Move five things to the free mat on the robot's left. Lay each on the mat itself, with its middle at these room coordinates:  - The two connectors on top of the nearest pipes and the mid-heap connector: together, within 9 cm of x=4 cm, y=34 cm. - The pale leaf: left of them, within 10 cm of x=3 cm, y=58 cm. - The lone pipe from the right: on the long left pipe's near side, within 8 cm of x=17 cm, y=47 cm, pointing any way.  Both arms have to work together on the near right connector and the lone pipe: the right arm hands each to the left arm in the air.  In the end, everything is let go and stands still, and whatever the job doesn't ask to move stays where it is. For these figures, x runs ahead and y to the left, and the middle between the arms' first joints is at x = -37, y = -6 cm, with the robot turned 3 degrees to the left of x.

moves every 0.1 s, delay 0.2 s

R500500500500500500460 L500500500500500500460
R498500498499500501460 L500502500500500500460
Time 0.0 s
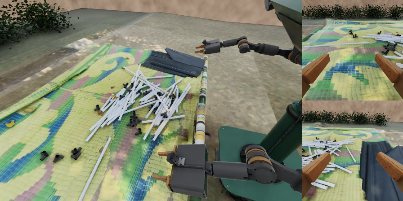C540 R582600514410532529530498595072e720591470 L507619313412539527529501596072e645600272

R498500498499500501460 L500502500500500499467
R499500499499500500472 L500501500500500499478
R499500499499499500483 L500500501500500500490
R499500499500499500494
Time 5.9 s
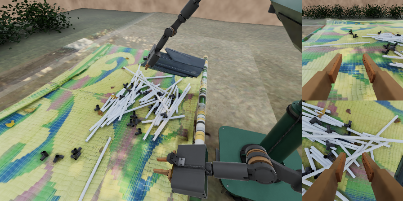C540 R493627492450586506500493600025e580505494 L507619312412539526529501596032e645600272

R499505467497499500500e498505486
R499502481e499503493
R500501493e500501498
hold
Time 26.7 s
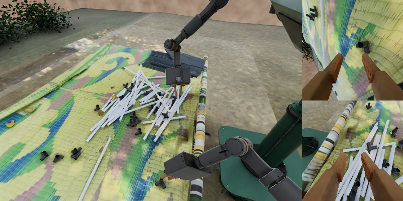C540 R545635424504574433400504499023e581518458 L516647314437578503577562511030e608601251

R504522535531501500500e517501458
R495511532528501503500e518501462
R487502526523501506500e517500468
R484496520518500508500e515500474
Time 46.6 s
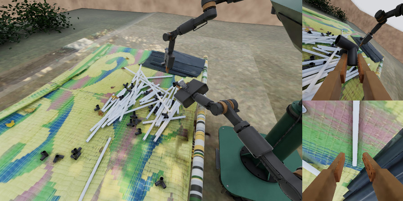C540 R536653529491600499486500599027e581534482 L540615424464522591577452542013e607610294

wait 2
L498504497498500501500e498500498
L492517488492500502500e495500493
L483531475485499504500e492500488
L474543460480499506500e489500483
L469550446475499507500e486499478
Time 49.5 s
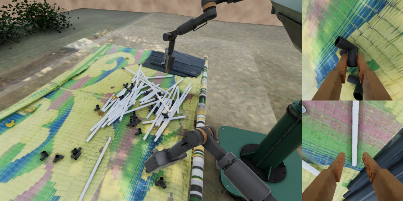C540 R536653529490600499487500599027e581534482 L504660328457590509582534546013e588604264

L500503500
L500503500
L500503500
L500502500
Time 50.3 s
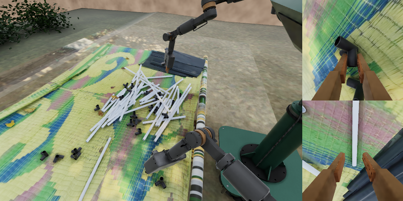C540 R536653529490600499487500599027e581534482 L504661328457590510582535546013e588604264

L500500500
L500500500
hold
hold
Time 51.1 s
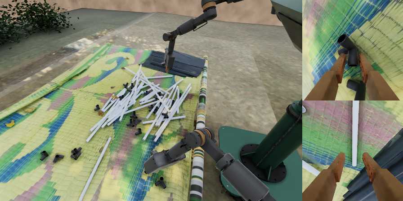C540 R536653529490600499487500599027e581534482 L503662328457590510582535546025e588604265

hold
hold
L503494500
L505489499
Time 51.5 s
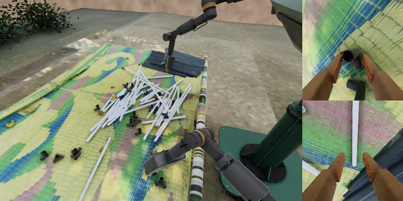C540 R536653529490600499487500599027e581534482 L503662328457590510582535546030e588604265

L503471500
L501454500
L499469501
L499491501
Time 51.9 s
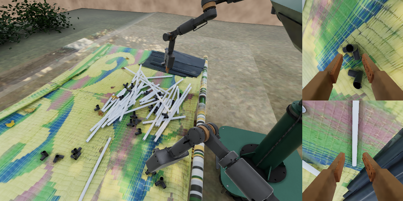C540 R536653529490600499487500599027e581534482 L506653327458590509582534547030e588604264

hold
hold
L499501502501498500500e500501504
L496503508502493499500e501504515
L494505517505487498500e502507531
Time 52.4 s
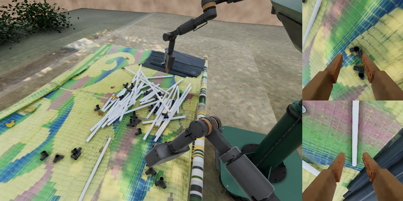C540 R536653529490600499487500599027e581534482 L505648328457590510581534547030e585603264

L493505528508481497500e503509545
L495507537509476495500e503507558
L498505548510474493500e503503569
L503501558511473492500e503497577
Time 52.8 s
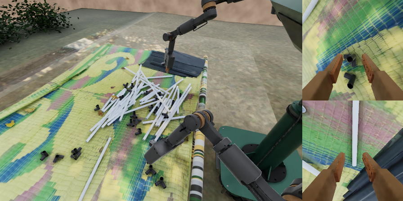C540 R536653529490600499487500599027e581534482 L503651336459591507569526567030e587606280

L508497567511472491500e504490581
L515491573511473490500e505481582
L521484578511476489500e506474579
L526478578509479489500e507468574
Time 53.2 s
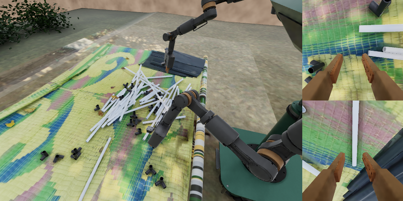C540 R536653529490600499487500599027e581534482 L504652357466594505542510590030e588605307

L528473574507482490500e507464566
L528471568507486491500e507464555
L526472556505489492500e507467544
L521476542503493494500e506474532
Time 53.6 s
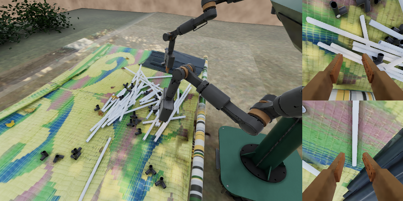C540 R536653529490600499487500599027e581534482 L516643391481598509507492599030e591591340

L512484525502496497500e504484518
L504494509e502495506
L501499502
hold
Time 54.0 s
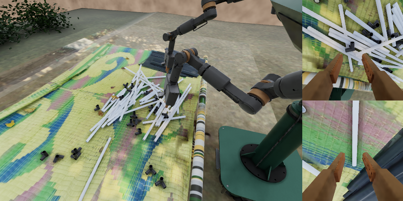C540 R536653529490600499487500599027e581534482 L523635406487598511496488599030e593582352

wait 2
L499505501499500501500e499500499
L497519504496499501500e494499499
L496533506494498502500e489497499
L496539505493497503500e487497499
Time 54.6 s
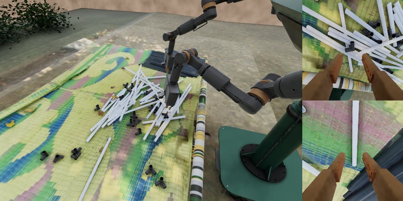C540 R536653529490600499487500599027e581534482 L523637407487599510495490599030e592581352

L498538501493498502500e487496499
L499525499495499501500e490497500
L499509499e496498500
hold
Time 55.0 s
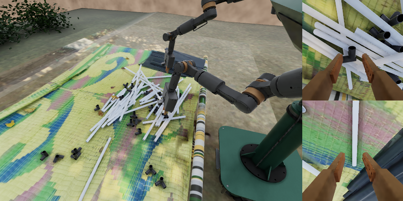C540 R536653529490600499487500599027e581534482 L522651408483599501492498600030e588580352

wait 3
L500501500
L499502500
L499503500
L499503500
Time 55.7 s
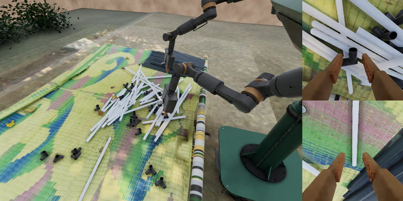C540 R536653529490600499487500599027e581534482 L522654408483599499492500600030e587580352

L499503500
L499503500
L499503501
L500502500
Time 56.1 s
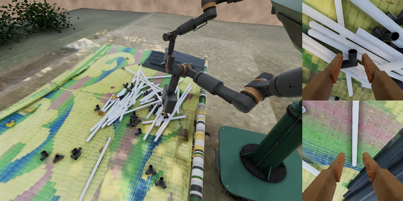C540 R536653529490600499487500599027e581534482 L521655408483599499492500600030e586580352

L500502500
L500504500
L499503500
hold
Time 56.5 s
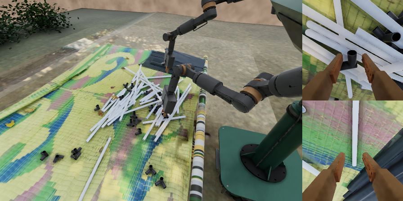C540 R536653529490600499487500599027e581534482 L521656408483599499492500600030e585579352

L499502500
L499503500
L499502500
Le497503496
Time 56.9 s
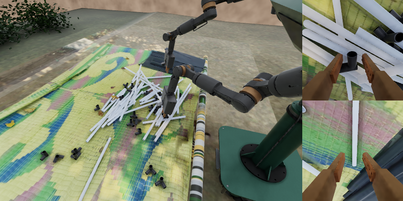C540 R536653529490600499487500599027e581534482 L521657408483599499492500600030e585579351

Le497503496
hold
hold
L500500500500500501479
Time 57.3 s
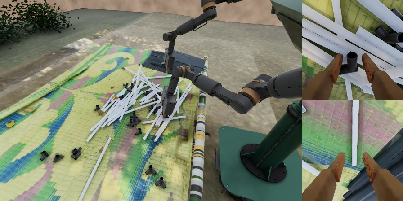C540 R536653529490600499487500599027e581534482 L521658408483599499492500600030e584580351

L501500501500500501479
L501500500500500500488
L500500500
hold
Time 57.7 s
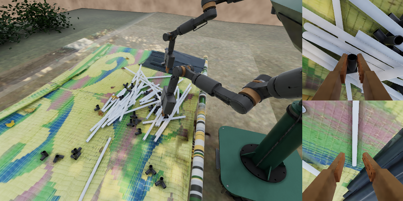C540 R536653529490600499487500599027e581534482 L520657408482598499492500600013e584580351

hold
L504490502500500500505
L507480504
L504468500
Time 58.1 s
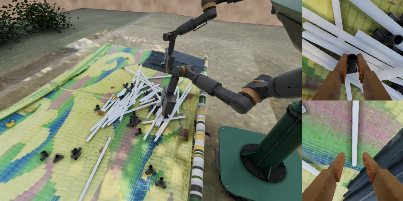C540 R536653529490600499487500599027e581534482 L520657409482598499492499600013e584580351

L499461496
L499477498
L500494500
hold
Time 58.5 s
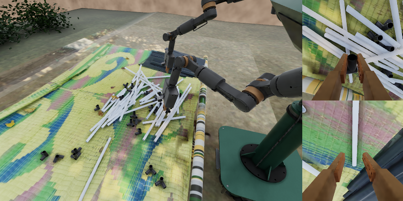C540 R536653529490600499487500599027e581534482 L521644408482598499491500600013e587580352

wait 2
L497504492498502501500e498504496
L489512469491508503500e495514484
L481520440483514506500e491526469
L478525419477520507500e491536454
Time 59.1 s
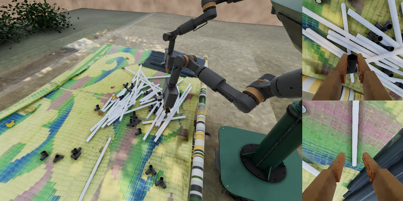C540 R536653529490600499487500599027e581534482 L521644407482598498493500600013e587580352

L483526408472525505500e491538443
L489522406470526503500e492535437
L496517411470526501500e495530436
L503513423472524498500e497523440
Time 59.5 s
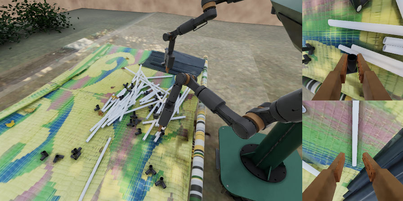C540 R536653529490600499487500599027e581534482 L513653376470592474521533592013e584593334

L506509442478519497500e499515452
L504504466487512498500e500508470
L502502487495504499500e501503488
L500501497
